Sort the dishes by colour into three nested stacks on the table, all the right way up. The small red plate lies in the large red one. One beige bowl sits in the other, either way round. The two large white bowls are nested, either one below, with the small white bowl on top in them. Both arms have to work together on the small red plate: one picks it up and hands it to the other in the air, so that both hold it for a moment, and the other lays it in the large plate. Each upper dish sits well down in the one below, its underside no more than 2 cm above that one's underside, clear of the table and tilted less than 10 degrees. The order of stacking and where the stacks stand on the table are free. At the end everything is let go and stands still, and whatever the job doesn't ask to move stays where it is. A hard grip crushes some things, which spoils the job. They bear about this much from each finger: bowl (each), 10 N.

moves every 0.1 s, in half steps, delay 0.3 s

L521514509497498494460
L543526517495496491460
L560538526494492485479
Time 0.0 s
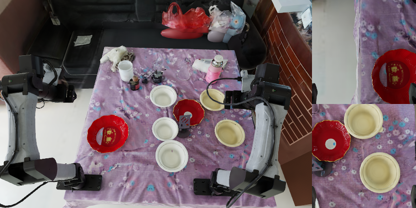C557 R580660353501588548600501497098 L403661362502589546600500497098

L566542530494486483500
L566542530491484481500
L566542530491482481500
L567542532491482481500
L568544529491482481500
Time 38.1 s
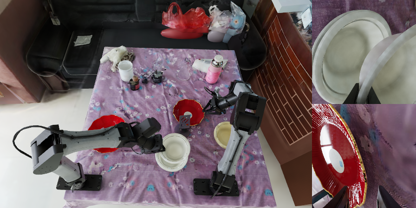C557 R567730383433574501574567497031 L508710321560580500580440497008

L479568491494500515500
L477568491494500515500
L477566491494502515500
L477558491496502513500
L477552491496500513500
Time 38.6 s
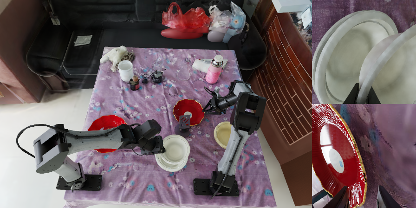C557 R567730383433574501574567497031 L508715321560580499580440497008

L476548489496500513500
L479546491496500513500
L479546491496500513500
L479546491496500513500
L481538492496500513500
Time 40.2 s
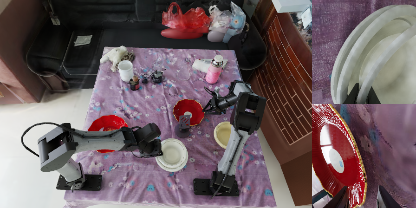C557 R567730383433574501574567497031 L505722320555583498583445498008

R492510517510500497500 L484476500
R481514513506498497500 L472448504
R480506499 L466418504503502492500
R482496500 L469402510506502487540
R486496500 L477406511506502485540
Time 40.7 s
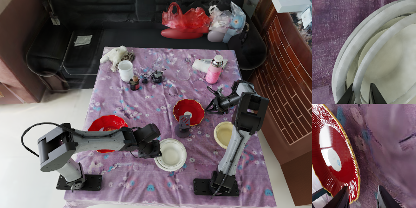C557 R570730383433574503574567496031 L502723319551586496586449499016

R486496500 L485416512504502485519
R488496502 L495420511504504483500
R492496501 L504422512506504481500
R498496500 L507426509506504483500
L507432509504504483500
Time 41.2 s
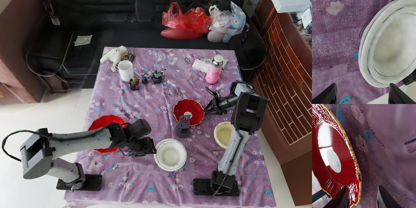C557 R568731383433574501574567496031 L492712319548587496587452500055

L509436511504504483500
L509438509504504483500
L511438509506504483500
L511438509506504483500
L511440509506502483500
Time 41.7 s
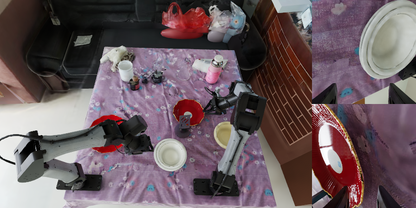C557 R567731383433574501574567496031 L489708319549587496587451500055

L513446508504502483500
L515450508504502485500
L515454508504502485500
L517454508504502485500
L515456508504502485500
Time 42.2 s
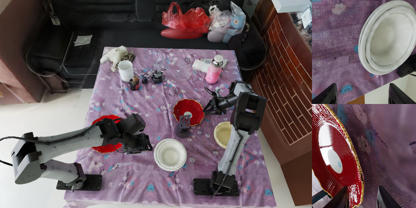C557 R567731383433574501574567496031 L488705319550587496587450500055

L517456508504502485500
L513464504504502487500
L508478503503502492500
L504490501
L504496501
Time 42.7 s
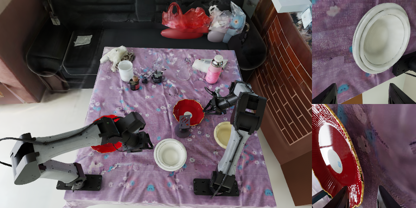C557 R567731383433574501574567496031 L490701320554584498584446498055

L502498502
hold
hold
R494504503502500500491
R490508501500500500491
R486510500
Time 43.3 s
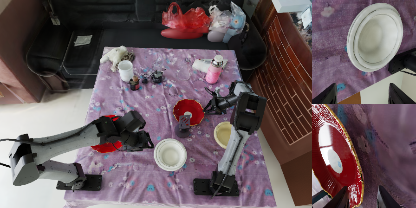C557 R567731383433574501574567496031 L490700320555584497584445498055

R481514496
R479516497
R479516495
R483512494
R487508494
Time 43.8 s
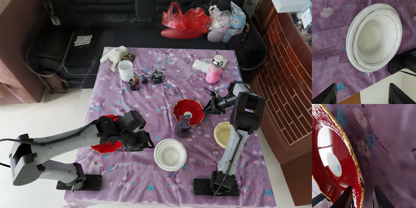C557 R566732384434575502575566497022 L490700320555583498583445498055

R491506495
R493506495
R494504497
R496502499
hold
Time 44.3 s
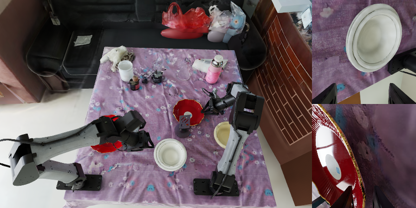C557 R564733383433574501574567496022 L490700320555583498583445498055

hold
hold
hold
R500502500500500500478
R502502500500500500478
R500500500500500500495
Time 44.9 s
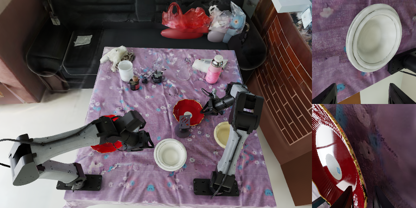C557 R564733383433574501574567496022 L490700320555583498583445498055

R504504497
R504504497
R504504497
R508498517501500506498
R513490535500500514498
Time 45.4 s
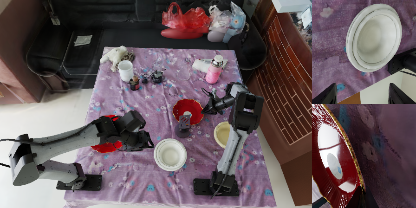C557 R563733383432573502573568496003 L490700320555583498583445498055

R515478551503500522498
R513476553506500528498
R511458539507500521499
R508438529510502515499
R484426528511502511499
R464422531511502509499
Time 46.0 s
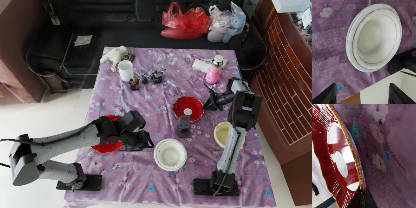C557 R564729388426567498567574494002 L490700320555583498583445498055

R454416530511504509499
R434408533511502507499
R426404536511504507499
R422406536509506507499
R445426529507506509499
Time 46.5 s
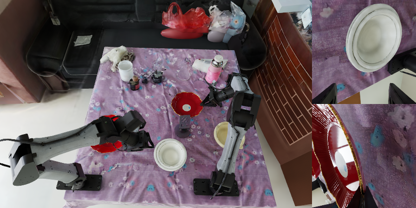C557 R558721391425566498566575495002 L490700320555583498583445498055

R444432521507506509499
R436436518509506509499
R419430513509506507499
R408438490503504510499 L487500508500496498490
R408454476497506510499 L476498515499492496490
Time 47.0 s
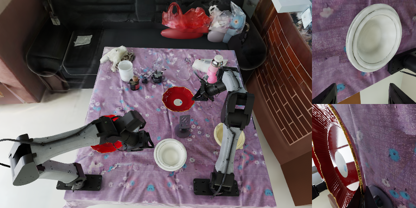C557 R546713395425566499566575496002 L490700320555583498583445498055

R413468467495506509499 L464500519499490496495
R442474475493506509499 L475506507
R442472473493506509499 L467506510497494496500
R436474474497506508499 L454506516497490494500
R421474464497504508499 L441504526499484490500
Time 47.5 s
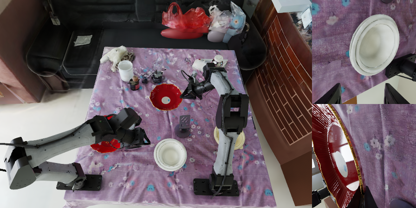C557 R530708392425566501566575499002 L487698324558582502582442501046

R440472470495502507499 L461504513499492492500
R444474471495504505499 L459506513499492492500
R440480474499504504499 L452508518497490492500
R425480465497504504499 L439504526497484490500
R444478469495502505499 L459504513497492492500
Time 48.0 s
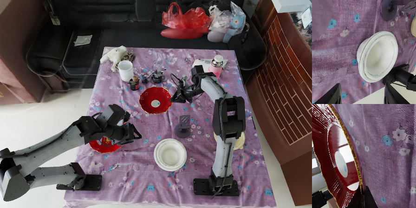C557 R516707386424565501565576498002 L477697330562578511577437510046

R446480471495504505499 L459508511497494492500
R442482473499504504499 L451510514495492491500
R427482465 L440508522496486488500
R446480471 L463506507495494491500
R462482459496504503499 L463508507495496491500
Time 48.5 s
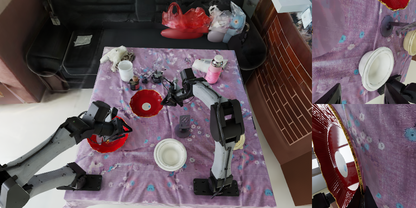C557 R504707381424565502565576498002 L466695337564574521572432518046

R476484453498506502499 L457508512495494491500
R474482443 L453510514495492491500
R476478453 L467508506497496490500
R491482463 L488514502495500491500
R504486471 L504520499495502491500
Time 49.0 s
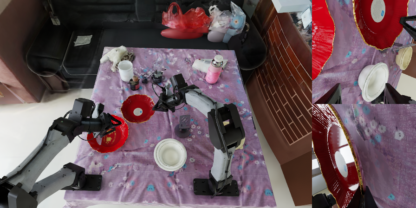C557 R493707371424565502565576497002 L453694345565569532563427527046

R509486475 L510522501495500493500
R505484479 L510524501493498493500
R504482481 L508524499489496493500
R502484482 L508524499489496493500
R502484484 L508524499489496495500
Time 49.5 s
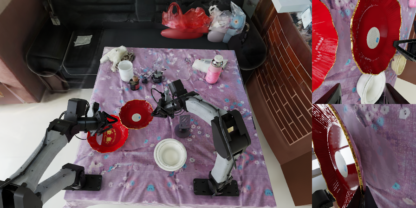C557 R493707364424565502565576495002 L451695348567565536560424525046

R502484484 L508524499487496496500
R502486488 L508524497487496496500
R499486492 L505524495488498498500
R497486496 L503522494488498498500
R496486499 L503520494490500499500
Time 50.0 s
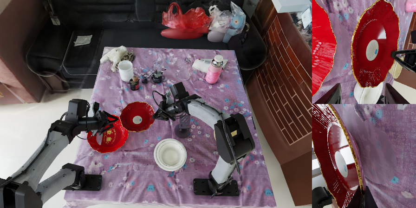C557 R495706361424565502565576495002 L452696350568563539557422527046

R496484499 L505518493490500499500
R496484499 L505518491490500499500
R496486499 L503514494492500499500
R496492501 L503508496
R498496500 L503504496
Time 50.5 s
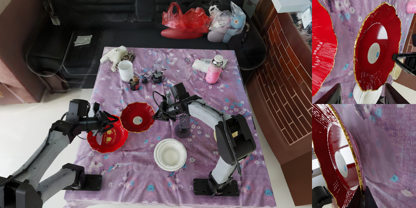C557 R495706360424565503565576496002 L452698350567564537556423530046

R498496500 L503502496
R498496500
hold
hold
hold
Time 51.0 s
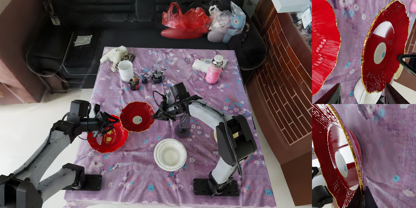C557 R495705360424564503564576496002 L452699349567565536556424532046

hold
hold
L513514504
L521526509
L519532508
L513534508494496503500
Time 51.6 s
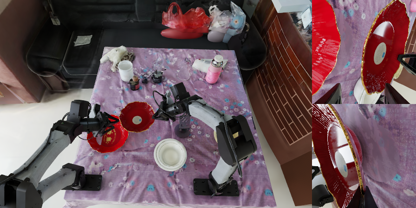C557 R495705360423564502564577496002 L453699349568563536556423530046

L510526513499494504500
L508524513499494504500
L504522512499494504500
L504520512499494504500
L504518512499494504500
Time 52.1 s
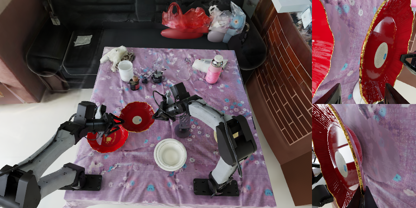C557 R495705360423564502564577496002 L458704350570562534555422529046

L504518514499494506500
L502516512499494506500
L497512510499494506500
L493508509501494504500
L493506509501494504500
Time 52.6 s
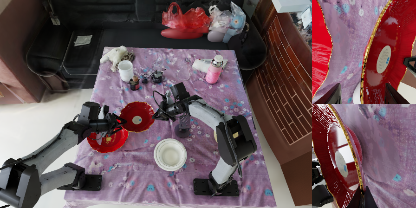C557 R495705360423564502564577496002 L460706351570563534555422530046

L493506507501494504500
L493506509501494504500
L495504507
L497504504
hold
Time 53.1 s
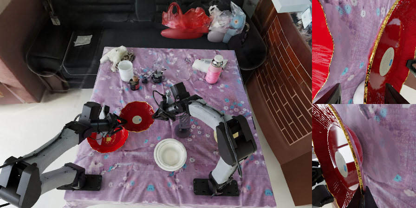C557 R494704360423564502564577497002 L460707352569564535556423531046

hold
hold
hold
L500500500500502500460
L500500500500502500460
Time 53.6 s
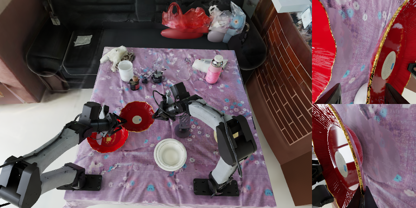C557 R494704360423564502564577497002 L460708352568564536556423531046

L500498500500500500476
L498502498
L498502498
hold
hold
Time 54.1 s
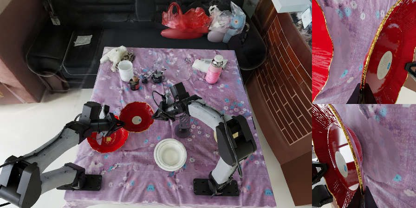C557 R494705360424564502564576497002 L460707353569563536555423531003

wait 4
R500500500498500500540
R500498500498500500540
R518488500500500500528 L501496504
R536482499499502496506 L506492503503504496498
R548458500501502496517 L506490501503504494498
R547430502510498499514 L506492501501502494498
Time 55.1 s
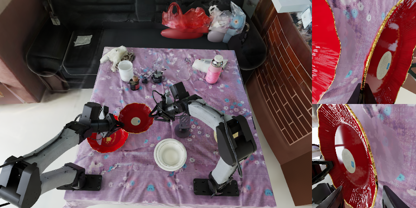C557 R494703360422563501563578496043 L459709352566566536557425533003

R531434504516496502507 L506494499
R515458504516494502500 L483500492
R506488497510494499500 L462504487
R505500495506496497500 L437510478
R506500497506498497500 L428510473
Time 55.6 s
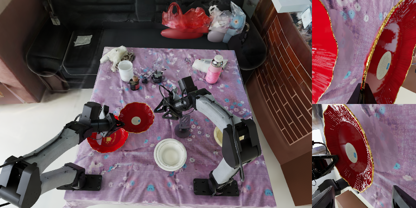C557 R501695360422563501563578494059 L459708352567565536556424531003

R506502497506498497500 L440506476506508497498
R506502497 L444504475508512497498
R506502497 L438504472508512497498
R504502497 L438504474510512499498
R504504497 L441500477514514498498
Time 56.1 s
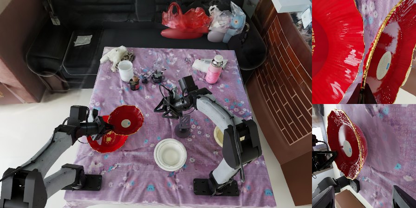C557 R501695360422563501563578496059 L446711349566566536555425537003

R504506497 L447498481514514498498
R502508498 L450494488516514498498
R502508498 L460486499520514499498
R501506496 L465480507522512501498
R501506496 L469480508520510501498
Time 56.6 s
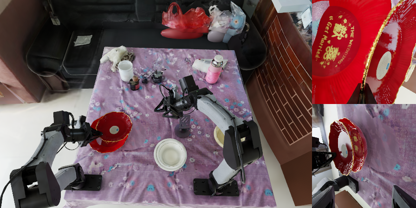C557 R502694360423563502563577498059 L430716342567567533553426541003

R499506496 L475482507516508502498
R500504498 L477484509514508502498
L479482509512506500498
L479484509512504500498
L481484509510502501498
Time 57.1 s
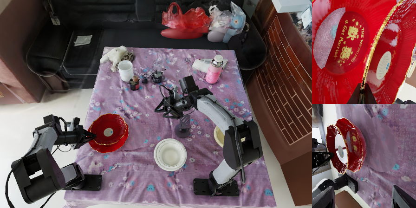C557 R502694360423564502564577497059 L424716341568565533555424535003

L481484509510502499498
L485484510508502499498
L491484511508502499498
L496482513508502499498
L496482513506500499498
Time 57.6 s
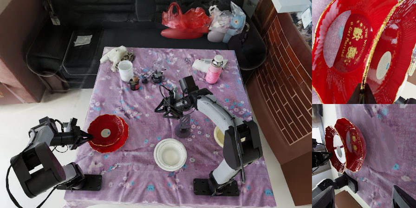C557 R502695360423564502564577497059 L421716340568565534556424533003

L496482513
L495482511
L497486508
L499492504
L498496502
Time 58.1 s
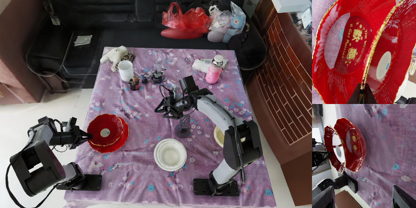C557 R502695360423564502564577497059 L421715341568565534557424531003

hold
hold
hold
hold
L511516505
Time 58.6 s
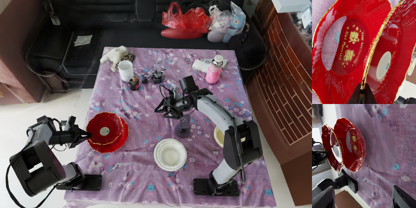C557 R502695360423564502564577497059 L420714341569564535556423530003

L519530508499500504498
L525544503492498503498
L529552488484496498498
L522550485484494500498
L518548484484494500498
L516542480482496500498
L512538480484496500498
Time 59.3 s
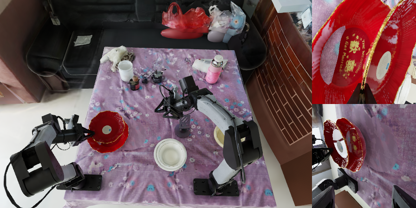C557 R502695360423564502564577497059 L423718345567564538559423526003

L510538483486498502498
L510540483486498504498
L510542481486498504498
L510540481486498504498
L507534479486498502498
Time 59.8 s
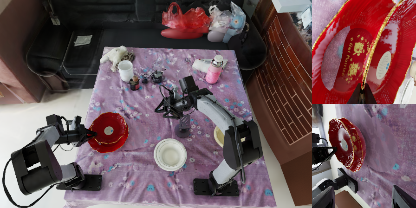C557 R502695360423564502564577497059 L424722346566565537559424528003

L507528479488498502498
L506526481490498501498
L506524481490498503498
L506522481490498503498
L506522481490498503498
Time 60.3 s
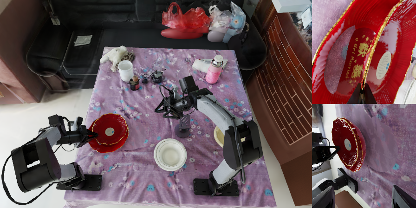C557 R502695360423564502564577497059 L424724346566566536559425530003

L504516485492498503498
L501508494
L499506496
hold
hold
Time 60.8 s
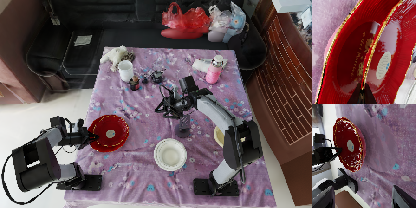C557 R502695360423564502564577497059 L425727343566568533559426533003

hold
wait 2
L498500498500500500514
L498500498500500500511
L487492494500500500507
L478482489
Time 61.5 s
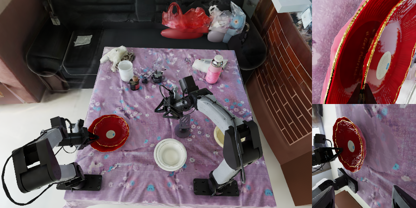C557 R502695360423564502564577497059 L425727343565568534560427534005

L462460485506502499500
L447440493512504502500
L451410508521508505540
L462390519525510509540
L475390523526508511526
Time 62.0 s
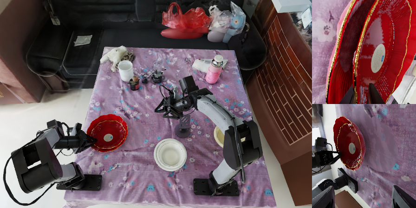C557 R502695360423564502564577497059 L422724337567569529555429543013

L481400523521506509507
L486434520515504506500
L486462518513502504500
L490478513508500503500
L491480511508500501500
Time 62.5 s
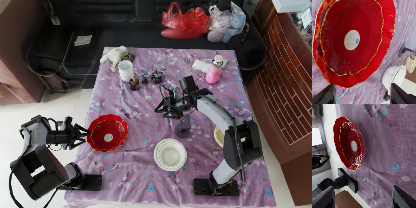C557 R502695360423564502564577497059 L418707338566569531559427535059

L491480511508500501500
L491480511508500501500
L493484511506500501500
L497490508
L501494504
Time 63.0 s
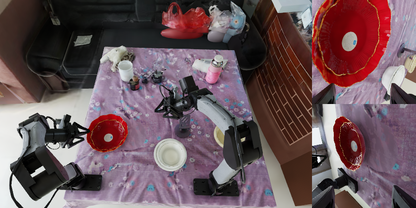C557 R502695360423564502564577497059 L417705338565569532560428534059

L502496502
hold
hold
hold
hold
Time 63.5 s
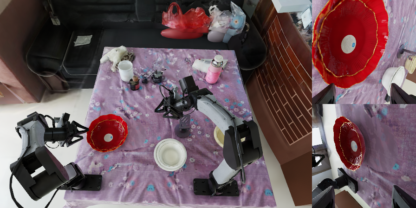C557 R502695360423564502564577497059 L417704339565569533560427533059

hold
hold
hold
hold
hold
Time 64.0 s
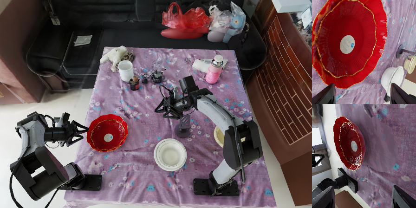C557 R502695360423564502564577497059 L417704339565568533560427533059

hold
hold
hold
hold
hold
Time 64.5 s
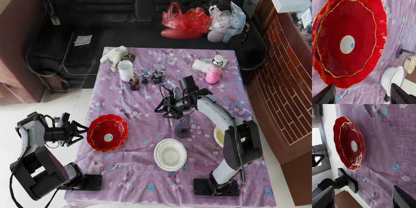C557 R502695360423564502564577497059 L417704339565568533560427533059

hold
hold
hold
hold
hold
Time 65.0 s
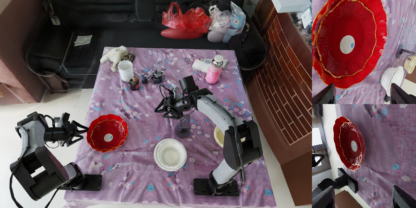C557 R502695360423564502564577497059 L417704339565568533560427533059

done
